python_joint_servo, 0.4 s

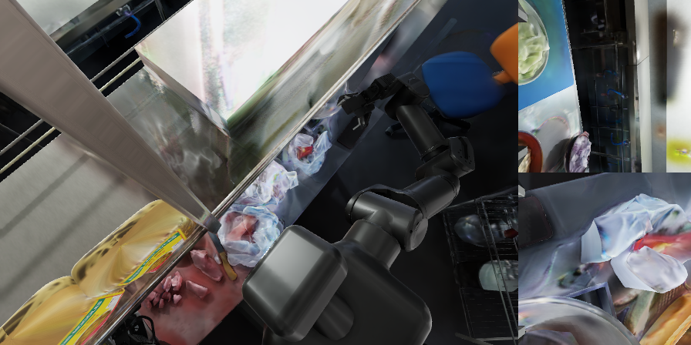R joints 37 -55 -43 -78 9 -18 80, 248 -625 146, 22 24 -94, 94 -32 14, 107. L joints 18 14 21 -126 11 35 -28, 462 334 217, 93 -25 -28, -26 -97 -1, 107. Camera 149 18 1108, 21 -24 -95, -76 -65 0
right.servo_j([0.651, -0.966, -0.745, -1.358, 0.165, -0.322, 1.402])
right.gripper.move(0.107)
left.servo_j([0.313, 0.239, 0.371, -2.202, 0.196, 0.612, -0.487])
left.gripper.move(0.107)

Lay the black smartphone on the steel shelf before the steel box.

right.servo_j([0.634, -1.035, -0.679, -1.229, 0.203, -0.459, 1.367])
